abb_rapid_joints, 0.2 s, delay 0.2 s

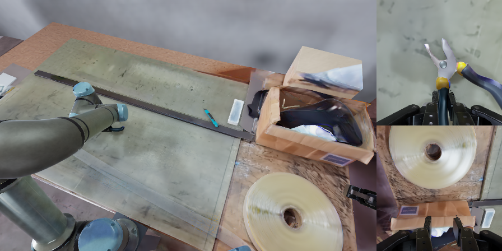R joints 44 -128 110 -95 -71 -41, 369 -332 433, 48 -1 -88, 0 100 -1, 34. L joints 117 -69 112 -133 -90 101, 414 633 37, 0 0 -100, 96 28 0, 17. Camera 106 10 905, 49 22 -84, 41 -91 0
T_ROB_R: MoveAbsJ [44.5,-127.6,110.2,-94.6,-70.7,-41.5], vmax, fine, tool0;
T_ROB_R: g_MoveTo 34.5;
T_ROB_L: MoveAbsJ [117.2,-69.4,112.2,-132.8,-90.2,101.4], vmax, fine, tool0;
T_ROB_L: g_MoveTo 16.8;

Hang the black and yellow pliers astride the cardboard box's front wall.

T_ROB_R: g_MoveTo 34.2;
T_ROB_L: MoveAbsJ [114.9,-75.5,110.6,-125.1,-96.4,86.9], vmax, fine, tool0;
T_ROB_L: g_MoveTo 0.2;
